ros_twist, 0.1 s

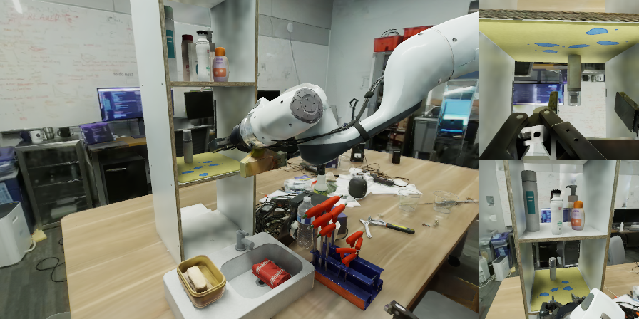R 689 65 423, 91 -1 -42, 1 100 -2, 58. Camera 73 432 596, 79 -55 -28, -57 -82 0

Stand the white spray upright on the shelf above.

twist: {linear: {x: 0.194, y: 0.005, z: -0.057}, angular: {x: 0.00, y: 0.04, z: 0.00}}
gripper: {position: 0.057}
